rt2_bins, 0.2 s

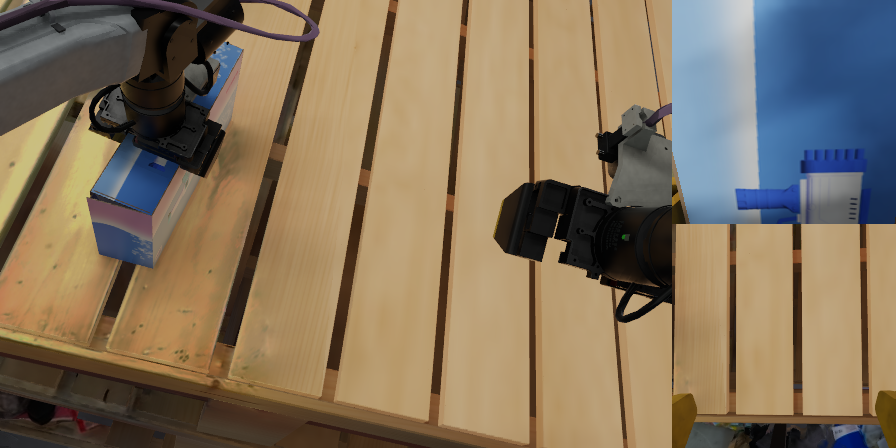R 281 -288 299, 46 3 -89, 2 -100 -2, 94. L 364 106 124, 15 -1 -99, -13 -99 -1, 72. Camera 1 -5 709, 49 -15 -86, 16 -95 26

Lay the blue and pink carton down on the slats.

0 128 128 128 128 128 128 0 128 128 128 128 128 128 68
